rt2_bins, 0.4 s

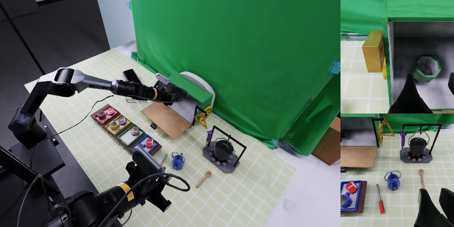R 251 -289 218, 83 2 -56, 3 -100 1, 20. L 568 39 77, 77 1 -64, 1 -100 0, 48. Camera 125 -444 698, 45 48 -75, 74 -68 0

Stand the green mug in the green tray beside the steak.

0 128 128 128 128 128 128 203 137 127 127 128 127 128 148
